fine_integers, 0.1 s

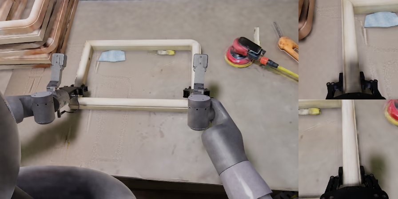R 511 -240 34, 71 0 -70, -1 -100 0, 35. L 520 208 30, 71 0 -70, 0 -100 0, 35. Camera 1 -202 876, 48 13 -87, 7 -99 -11
51078,-23986,3419,28984,-108,12068,3514,51966,20760,3032,-28981,86,-12064,3473

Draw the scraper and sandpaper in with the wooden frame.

49286,-24039,2947,28994,-59,11914,0,50189,20753,2643,-29079,110,-11910,0
